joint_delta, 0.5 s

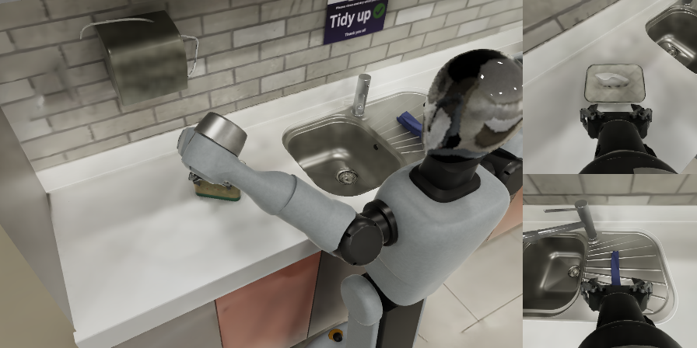R joints -81 -46 0 97 122 -19 -18, 453 -561 104, 48 0 -88, 1 -100 0, 101. L joints 103 48 -32 -96 -104 26 25, 518 335 66, 29 -21 -93, -62 -79 -1, 99. Camera -363 627 1056, 62 -33 -71, -46 -89 1

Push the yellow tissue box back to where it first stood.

R499500499500500501500501 L514546456427182481226501
